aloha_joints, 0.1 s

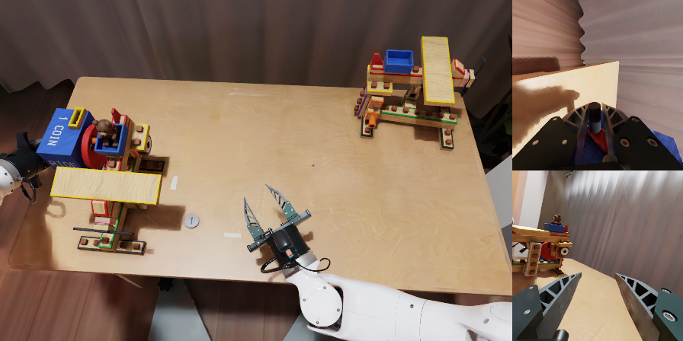R joints -50 -42 -13 -101 20 -30 -52, 408 -29 141, 83 55 12, 51 -82 26, 53. L joints 11 -40 74 -43 143 33 -27, 555 515 52, 83 -17 -54, 54 -3 84, 17. Camera 105 -46 829, 47 3 -88, 7 -100 0
[0.186, -0.704, 1.286, -0.756, 2.487, 0.578, -0.479, 0.21, -0.871, -0.729, -0.222, -1.764, 0.343, -0.520, -0.908, 0.66]

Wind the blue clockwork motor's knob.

[0.110, -0.696, 1.289, -0.778, 2.489, 0.578, -0.451, 0.20, -0.871, -0.729, -0.222, -1.764, 0.343, -0.520, -0.908, 0.67]
